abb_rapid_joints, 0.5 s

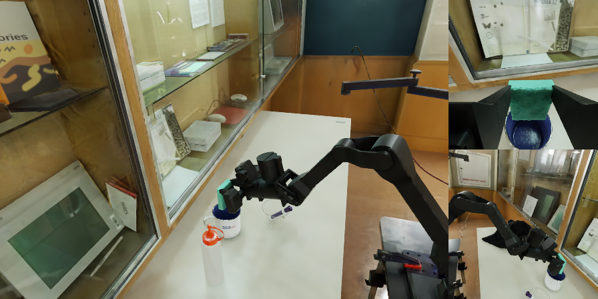R joints -19 131 74 41 -5 -1, 576 -186 188, 93 -23 -29, -24 -97 -1, 49. Camera 306 507 738, 32 -81 -49, -94 -33 -6
MoveAbsJ [-19.5,130.9,73.7,40.5,-5.5,-1.3], vmax, fine, tool0;
g_MoveTo 48.8;

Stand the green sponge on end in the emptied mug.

MoveAbsJ [-19.3,135.3,73.5,45.0,-5.1,-1.5], vmax, fine, tool0;
g_MoveTo 45.6;
